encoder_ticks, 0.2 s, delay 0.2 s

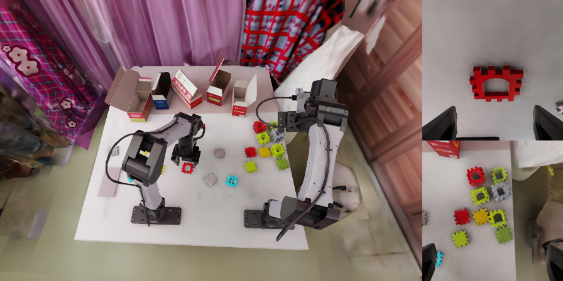R joints -12 78 98 -84 -5 -11, 278 -272 294, 44 1 -90, 2 -100 0, 98. L joints -24 103 66 -71 5 -17, 214 122 44, -30 4 -95, -9 -100 -1, 69. Camera -140 3 944, 47 1 -88, 4 -100 0
1913,2936,3158,1095,1987,1918,98,1780,3218,2802,1243,2101,1849,69

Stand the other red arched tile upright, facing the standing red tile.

1913,2936,3158,1095,1987,1918,98,1789,3223,2802,1257,2110,1842,70
